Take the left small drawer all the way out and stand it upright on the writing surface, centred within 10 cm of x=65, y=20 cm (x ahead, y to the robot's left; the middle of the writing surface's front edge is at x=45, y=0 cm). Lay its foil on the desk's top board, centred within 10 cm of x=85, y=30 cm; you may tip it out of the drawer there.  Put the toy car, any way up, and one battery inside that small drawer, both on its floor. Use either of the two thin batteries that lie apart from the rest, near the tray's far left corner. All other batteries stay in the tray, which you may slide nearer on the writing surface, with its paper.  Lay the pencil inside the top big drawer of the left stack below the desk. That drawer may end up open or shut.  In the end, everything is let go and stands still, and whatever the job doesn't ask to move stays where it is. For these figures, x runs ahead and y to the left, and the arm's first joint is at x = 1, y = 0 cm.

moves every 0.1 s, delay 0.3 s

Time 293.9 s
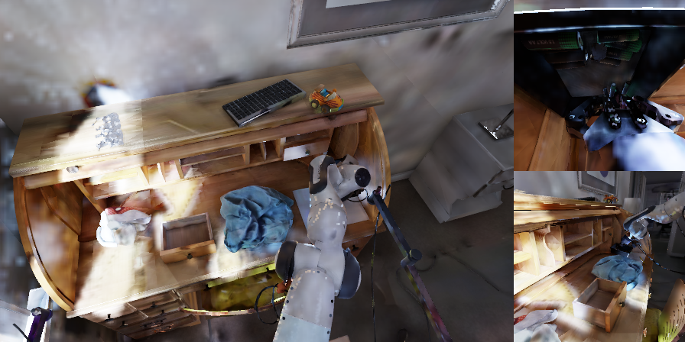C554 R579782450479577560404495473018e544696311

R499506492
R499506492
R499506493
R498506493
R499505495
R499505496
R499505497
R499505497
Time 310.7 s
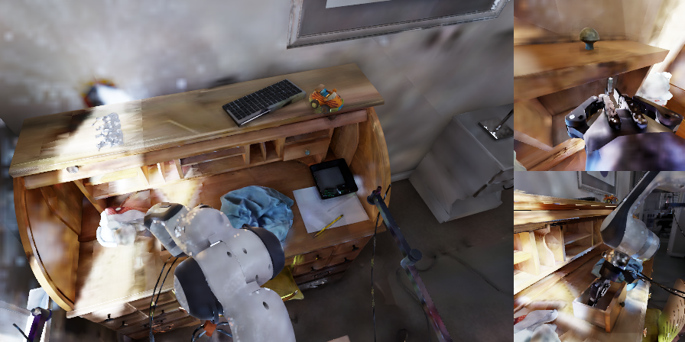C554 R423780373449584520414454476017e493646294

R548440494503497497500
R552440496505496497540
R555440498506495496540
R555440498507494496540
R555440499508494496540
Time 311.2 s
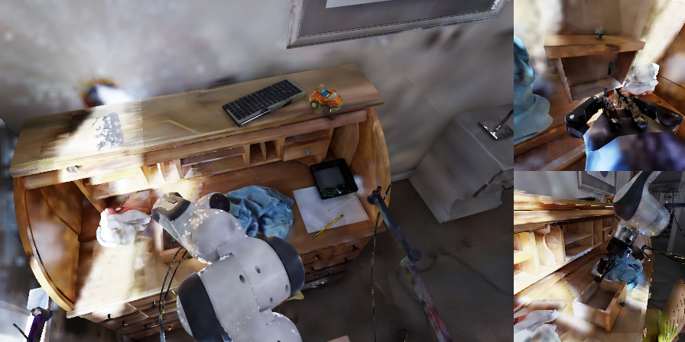C554 R437758376451583525414458472018e501631281

R554440499508493496540
R553441499509493496537
R553441499509493495528
R553442499509493495519
R552442500509493495509
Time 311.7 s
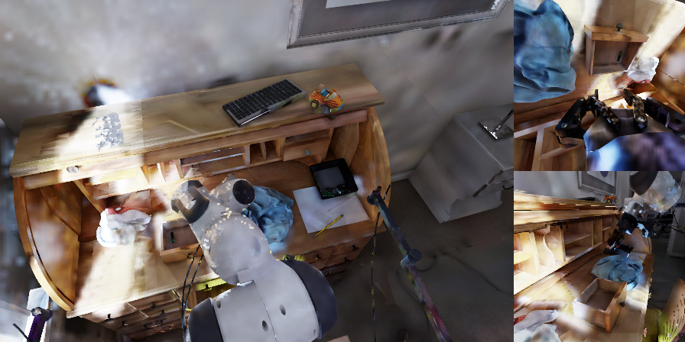C554 R458737381454582533413466464062e509621267

R552442501509493496500
R552443501509493496500
R552443502509493495500
R552444503509493495500
R550443505509493495500
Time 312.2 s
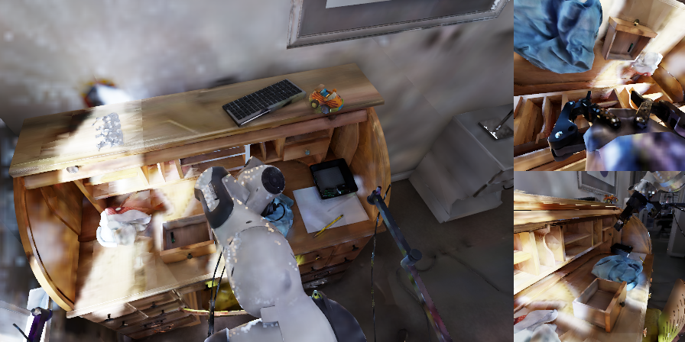C554 R479716385456579543414477455085e515616253

R550443508509493496500
R550444511509493496500
R551447516509494497500
R551451520508495497500
R546459522507495498500
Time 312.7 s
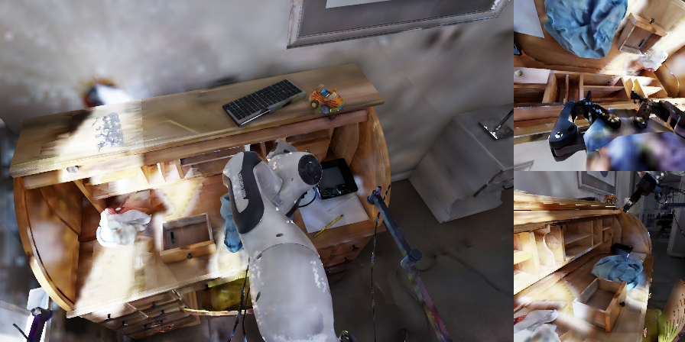C554 R499695388458575551416488447085e519614244

R541466524506496499500
R536472525505496500500
R534477529505497501500
R533479533505497501500
R534481535505498502500
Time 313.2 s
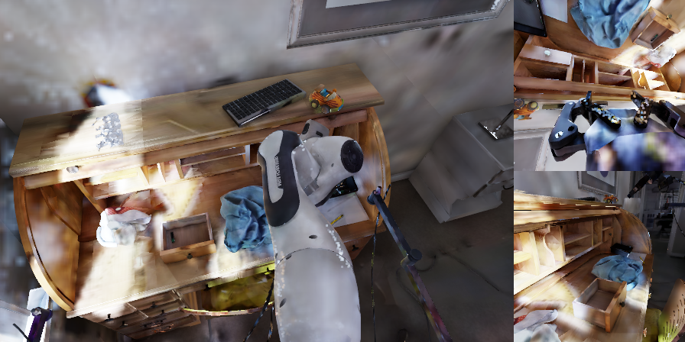C554 R518679394458569558417497444085e521614242

R534482537505498502500
R535483539505498503500
R535484540505498503500
R525489532503498502500
R524490533503498503500
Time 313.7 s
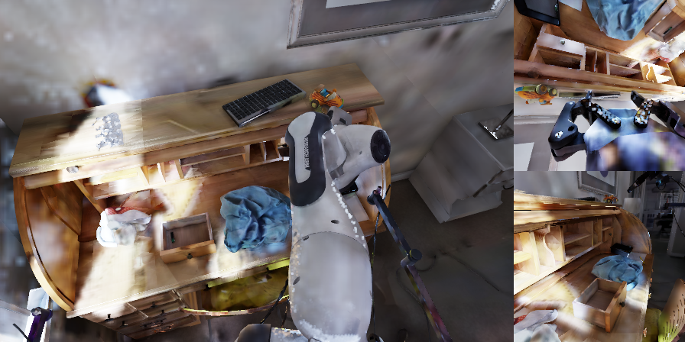C554 R531671403457564564417500444085e523615249

R525490535503499503500
R530488538504499504500
R524491532503498503500
R526492533503498503500
R527491536504498503500
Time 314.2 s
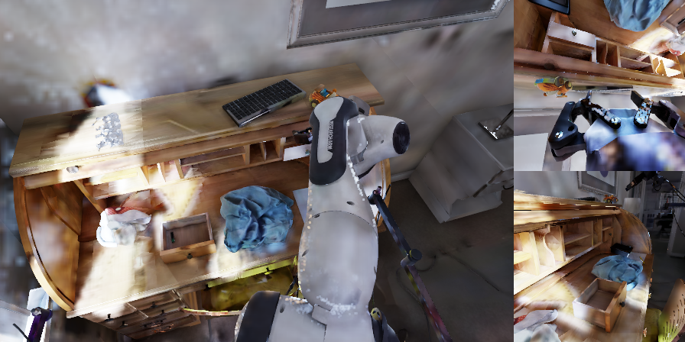C554 R542667413455558568417501444085e526618259

R531489539504499503500
R524492532503498502500
R525492534503498502500
R526491536504498503500
R530489539504498503500
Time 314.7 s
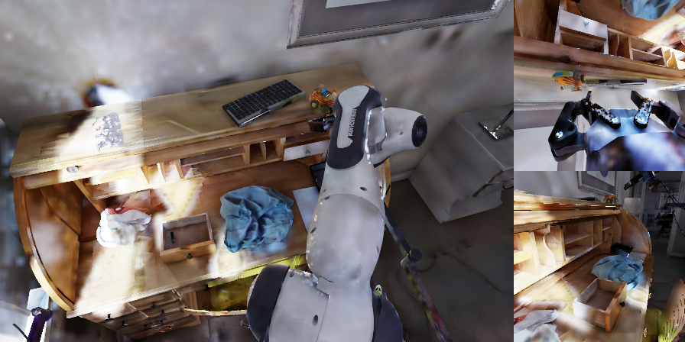C554 R553663422454552572416500446085e529622269

R524493532503498502500
R525494535503498502500
R524494538504498503500
R524494539504498503500
R518501542503498503500
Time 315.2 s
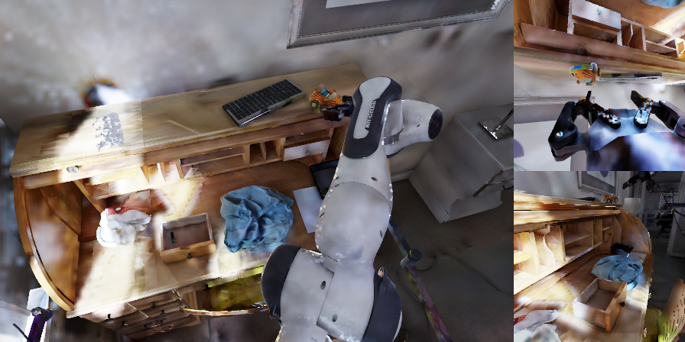C554 R562660431453547575415500447085e534628279

R510507541501498503500
R502509537500498503500
R494511532499498503500
R490510525499498502500
R489509520
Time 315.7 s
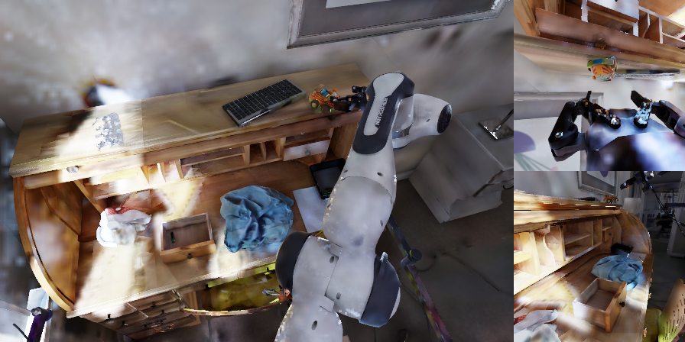C554 R572659442453542578415502447085e540639289

R490507516
R491506514
R492506512
R492506512
R491507512
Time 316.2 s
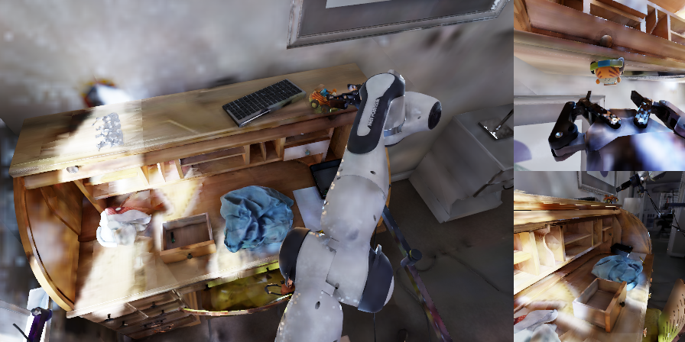C554 R570663450452541577416502446085e543648296

R491507512
R492505510
R494504508
R495502507
R495501506
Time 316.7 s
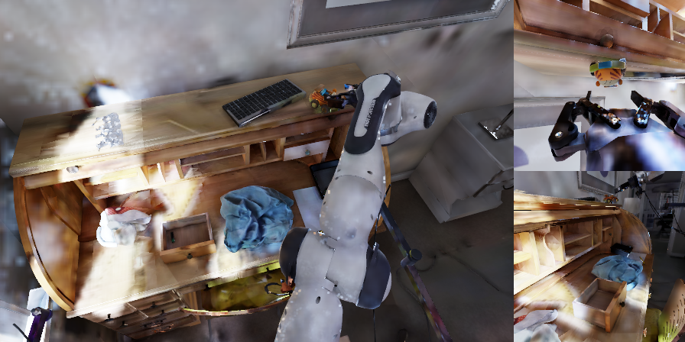C554 R569665452451541577416502445085e543651298

R495501505
R495502505
R495502505
R495502505
R495502505
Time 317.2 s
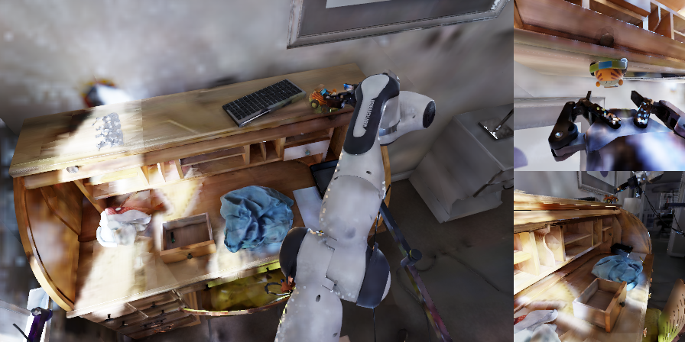C554 R569665453451541577416502445085e543652299

R495502505
R495502505
R496503504
R497503503
R498503502
R499501501
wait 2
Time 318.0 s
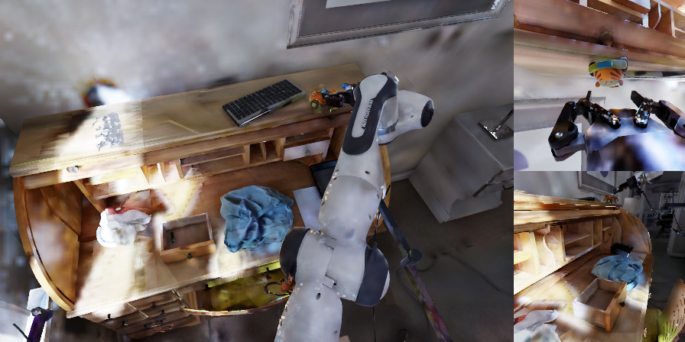C554 R568665454450540577416500446085e544653300

hold
R499502499
R500502499
R499505500500500500500
R498507502
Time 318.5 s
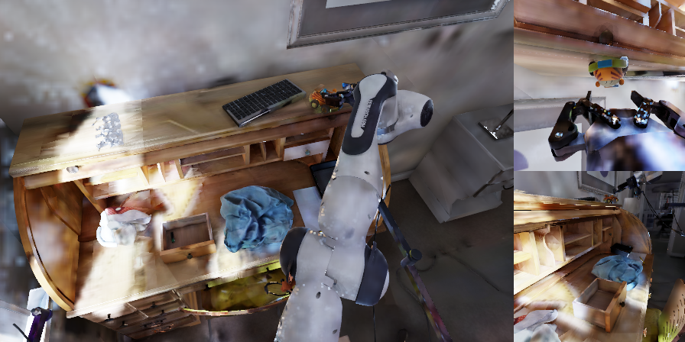C554 R568665455450540577416500446085e544654300

R496513505501500501500
R495515507
R496514508503500501500
R497512508503501500500
R498509507504500500500
R498508506503500499500
R499505504503500499500
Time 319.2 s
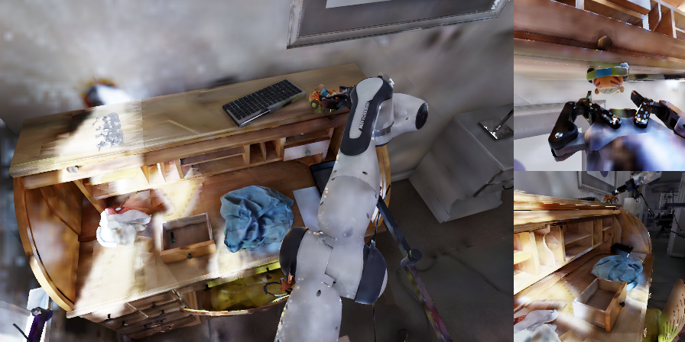C554 R566670456449540577416498446085e544656301

R499505504503500499500
R498505505503500499500
R498505505503500499500
R498504505504500499500
R499504504503500498500
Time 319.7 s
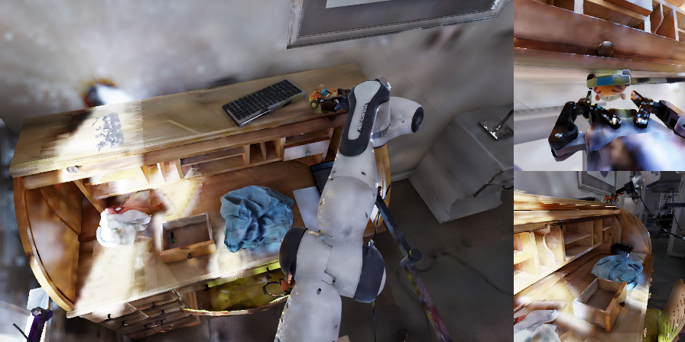C554 R565673457449539577416497446085e544657302

R499504504503500498500
R500504503
R500504503502500499460
R500504503502500499460
R500504503502500499460
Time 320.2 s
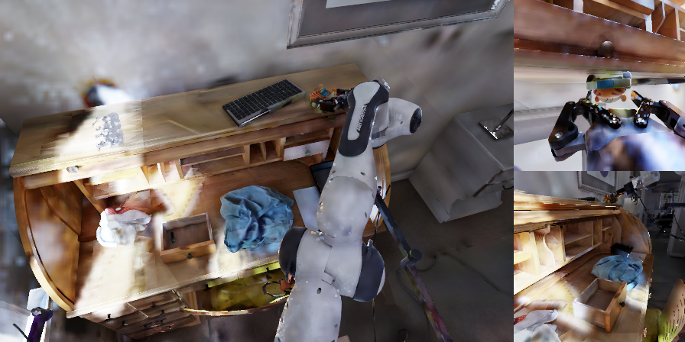C554 R565674458449539577416498446085e544658302

R500505502502500499460
R500506502502500499460
R500506502502500499460
R500506502502500498460
R500506502
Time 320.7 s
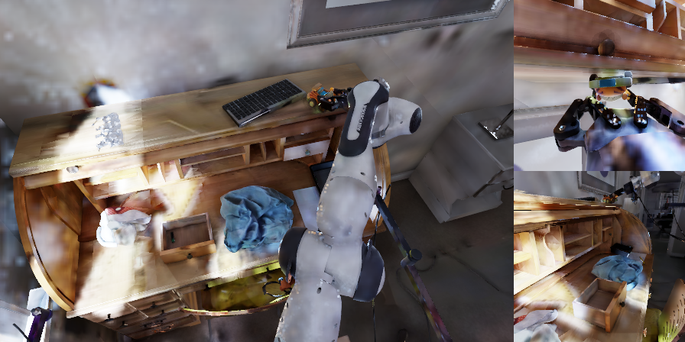C554 R565673458449538577416498446065e544658302

R500506502
R500506502
R500506502
R500506501
R500506500
R500507499
R500507499
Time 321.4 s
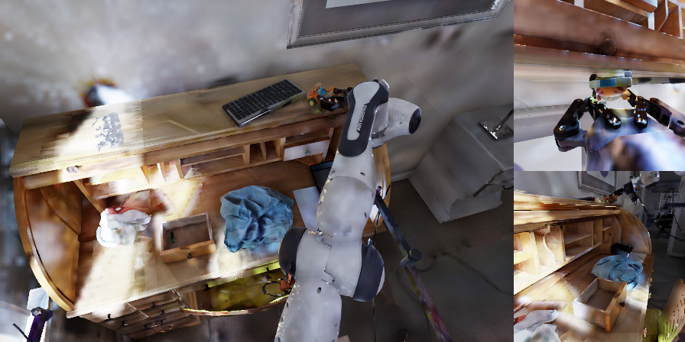C554 R565673459449537578416499446065e544658302

R500507498
R500507498
R500507498
R500507498
R500504497
R500501495
R499492490
R499484486
R495474478
R491464472497499499490
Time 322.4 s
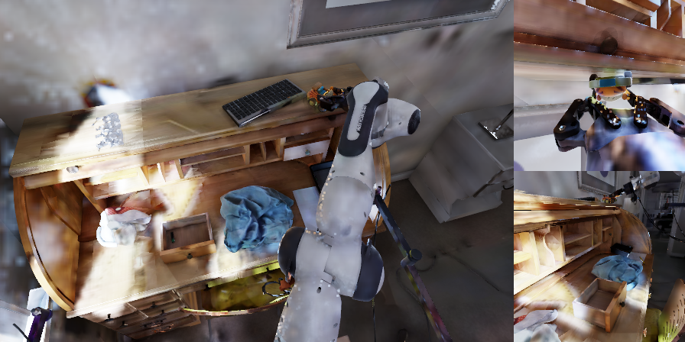C554 R565673459450536578416500446065e543658302

R480462465496496498490
R470465460494493496490
R468473461493493497490
R463480459492491497490
R461486457492490496490
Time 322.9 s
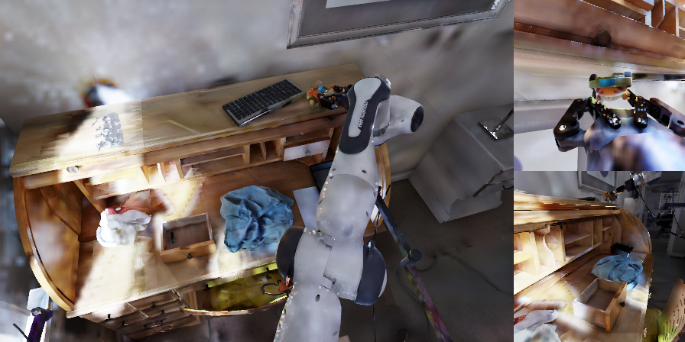C554 R563667455449538577417502445065e541651299

R458488455491489496490
R468488462493492497490
R468487461493492497490
R467488459493491496490
R462488456492489495490
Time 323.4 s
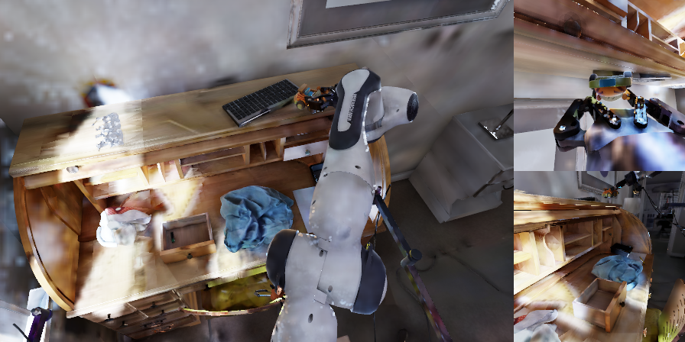C554 R550664446445546569423503436065e536641292

R470487463494492496490
R469487462494492497490
R468489461494491497490
R464490457493490496490
R472489464494492497490
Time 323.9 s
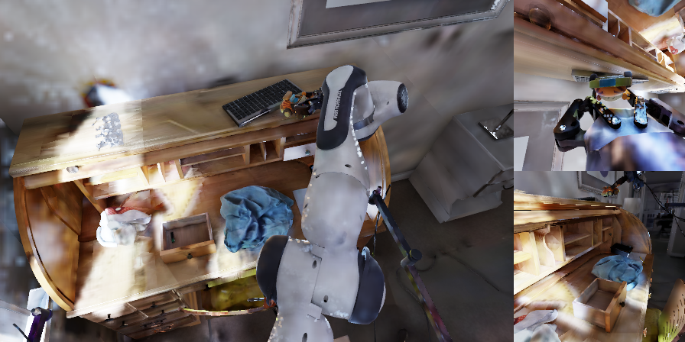C554 R537663437441554560430503428065e532634287

R470489463495492497490
R468490461495492497490
R464491458494491496490
R472490464495493497490
R470490463496493497490
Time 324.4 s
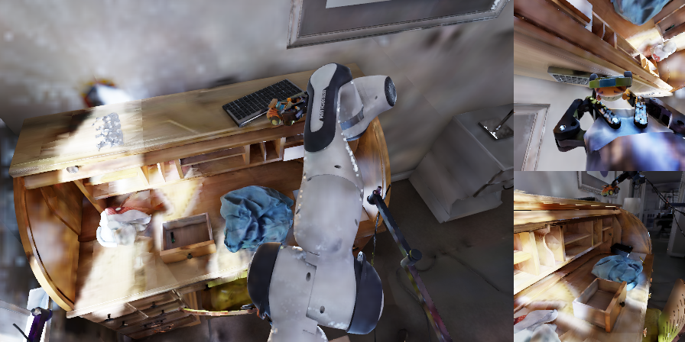C554 R527663430438559552437503422065e528630282

R469491461496492498490
R464493458496491497490
R472492464496493498490
R471492463497493498490
R470493462497492498490
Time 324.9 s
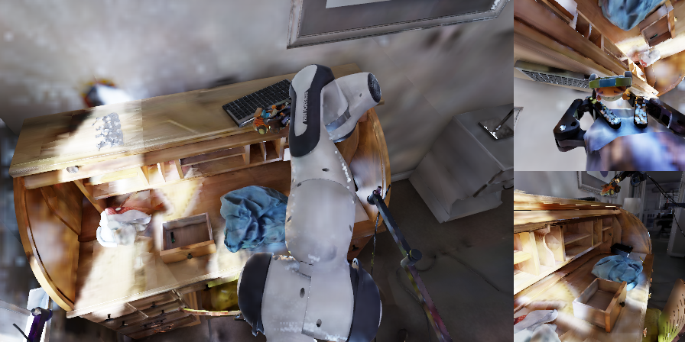C554 R513665421436564542446502416065e525626277

R466495459497491498490
R473493465497493498490
R472493464497493498490
R471494463498493498490
R467495460498492498490
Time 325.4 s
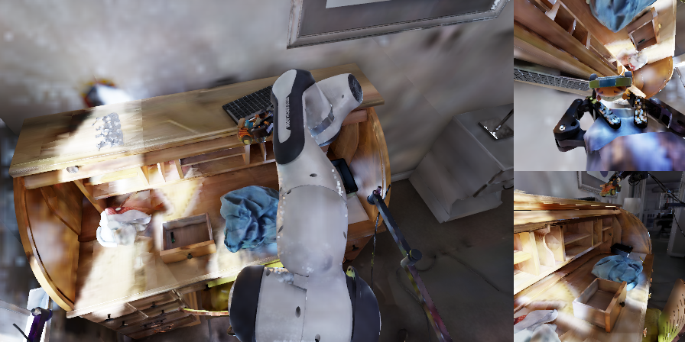C554 R502666413435567535454502411065e522623272

R475494466498494498490
R474495466498494498490
R473497466498494498490
R470499465498493497490
R467504464499492497490
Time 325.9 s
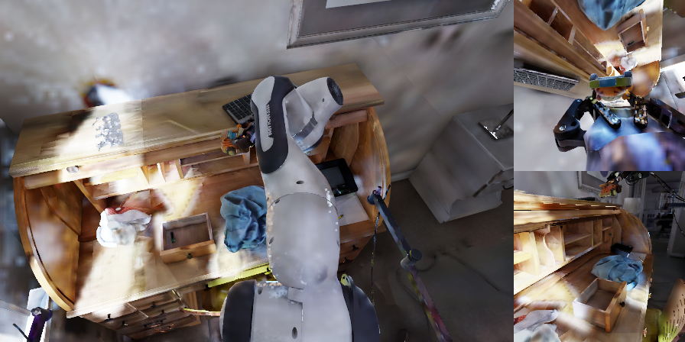C554 R488669403433569527464501407065e520620266

R466507465499492497490
R470508469500493497490
R472512472500494497490
R474516475500494497490
R476517477500494497490
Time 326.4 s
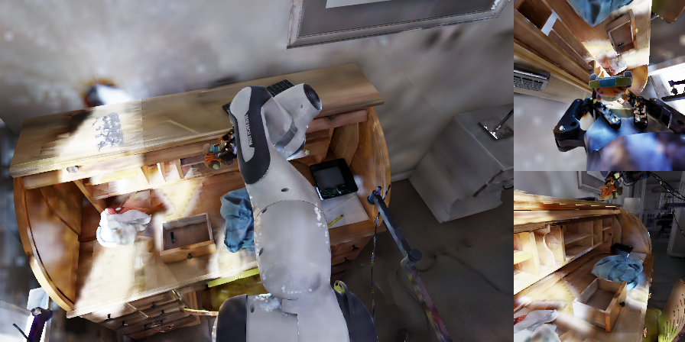C554 R475674393432571517475499403065e518618262

R478520480501495497490
R479523482501495498490
R480524484501495498490
R481527487501495498490
R481529491501496499490
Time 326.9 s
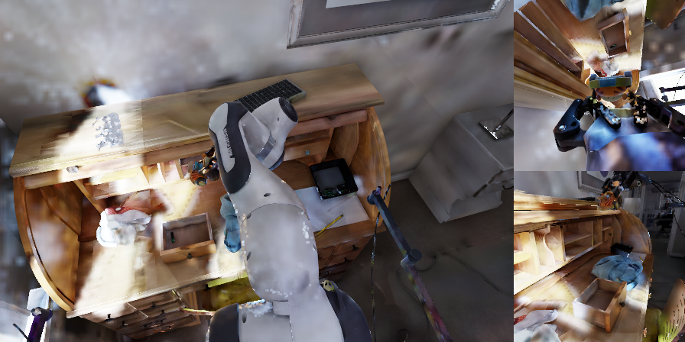C554 R463684385433573509485499401065e516618261

R481531493501496499490
R486520497
R485520498500498501490
R483521499501497501490
R481526498501497501490
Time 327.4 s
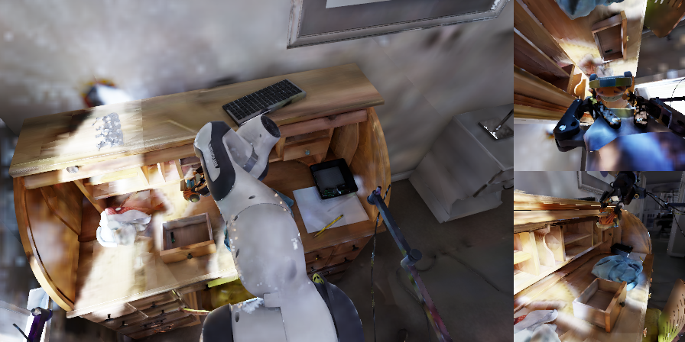C554 R455699379435576504494500400065e514618262

R484518500
R483520500500498501490
R482521500500497501490
R480525499501496501490
R484518501
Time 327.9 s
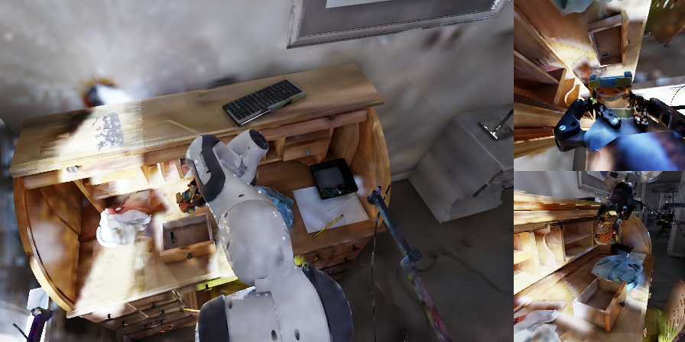C554 R450711377436576500500500400065e512620266

R483520501501498502490
R482522501501498502490
R479526500500497501490
R483518502
R483521502500499501490
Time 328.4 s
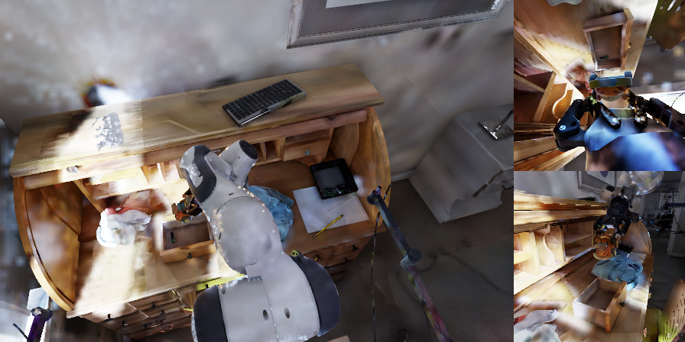C554 R443724374436577495507499400065e509623272

R483523504501499502490
R484522504501499502490
R486526504
R488524505
R490520506
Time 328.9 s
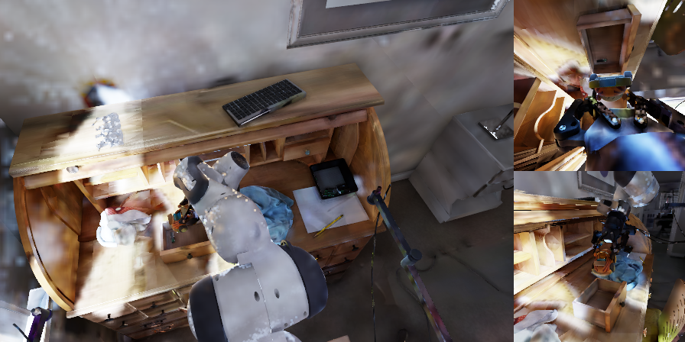C554 R438737371437577491513499401065e506627277

R492511507
R493507507
R494503508
R494501508
R495500508
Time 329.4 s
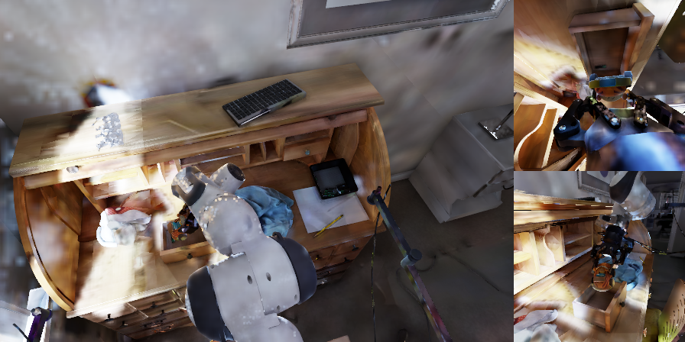C554 R435749370438578490514499401065e504631283

R495499508
R495497508
R495497508
R494497508
R494496508
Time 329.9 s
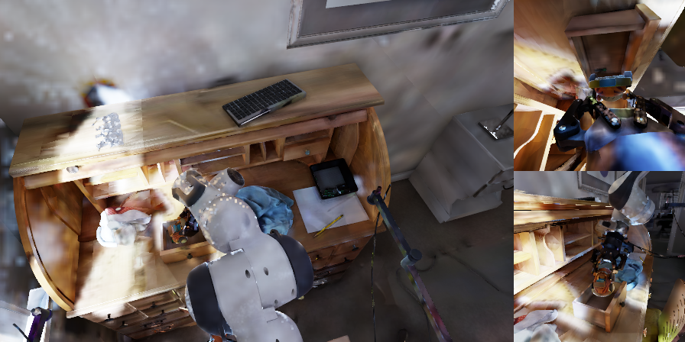C554 R434755369438578490514499401065e503633285

R495494508
R495491509
R496489509
R496488509
R496488509
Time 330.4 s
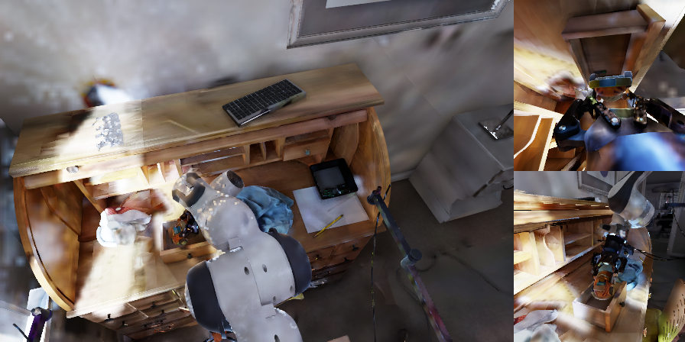C554 R434758369438578490514499401065e502634286

R496488509
R496488509
R496488509
R497490507
R498492504
R499495501
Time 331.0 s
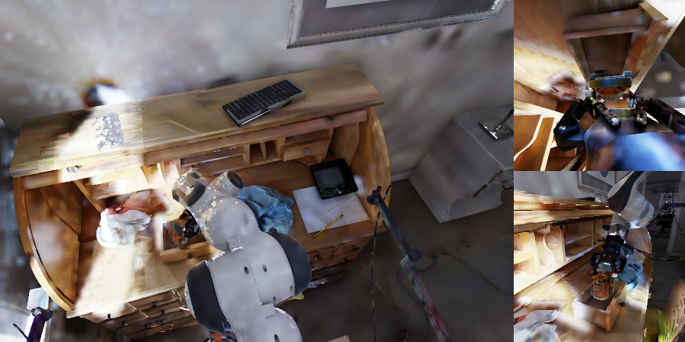C554 R434757370437577491513500401065e502634286

R500496500
R500496500
R500496500
R500496500
R500496500
R500496499
R500497499
R500498499
R500498498
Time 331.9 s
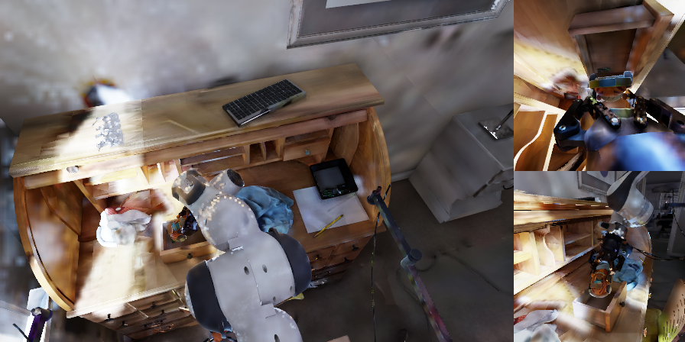C554 R433755372436577492513501401065e502634286

R500499498
R500499498
R500499498
R500499498
R500499498
R501502498
R502505498
R504513499
R505521499
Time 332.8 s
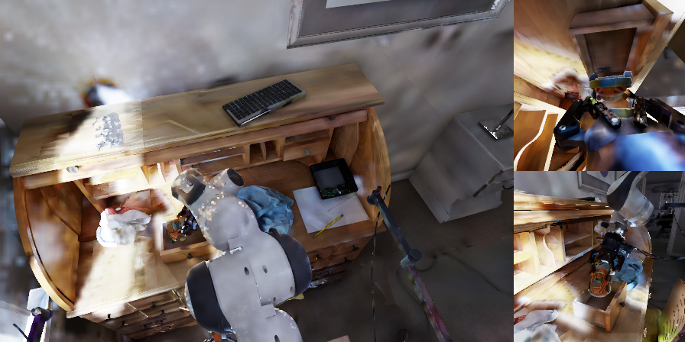C554 R433755372436577492512500401065e502634286

R505528499
R505533500
R504534501
R503533502
R501525504502498500490
R500522505502498500490
